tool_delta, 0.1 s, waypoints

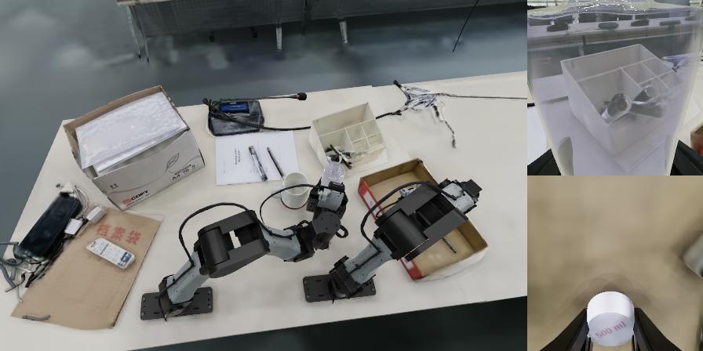R 438 912 326, -3 100 8, 92 -1 40, 28. L 177 803 419, 28 6 96, 96 1 -28, 57. Camera 942, -2 87 49, 100 2 0

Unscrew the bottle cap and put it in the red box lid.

R496494507502498501472 L500499500499500500460
